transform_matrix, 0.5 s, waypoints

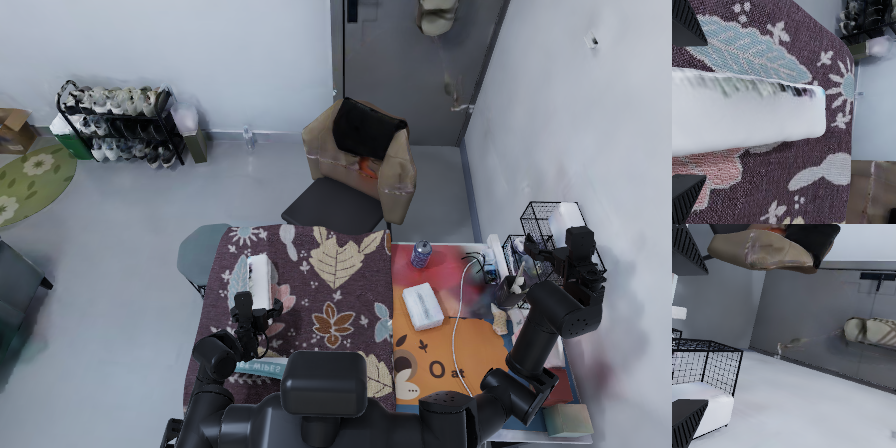R 533 -600 382, 89 -2 -45, 9 -97 21, 106. L 433 250 61, 71 11 -69, 16 -99 0, 108. Camera -80 -40 1321, 55 3 -83, 3 -100 -1
right matrix: 0.445 0.088 0.891 0.533 0.223 -0.975 -0.015 -0.600 0.867 0.206 -0.453 0.382; gripper: 0.106
left matrix: 0.683 0.163 0.712 0.433 0.116 -0.987 0.115 0.250 0.722 0.004 -0.692 0.061; gripper: 0.108

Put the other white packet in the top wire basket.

right matrix: 0.415 0.104 0.904 0.514 0.369 -0.927 -0.063 -0.524 0.832 0.359 -0.423 0.361
left matrix: 0.682 0.155 0.715 0.438 0.111 -0.988 0.109 0.250 0.723 0.005 -0.691 0.058; gripper: 0.044
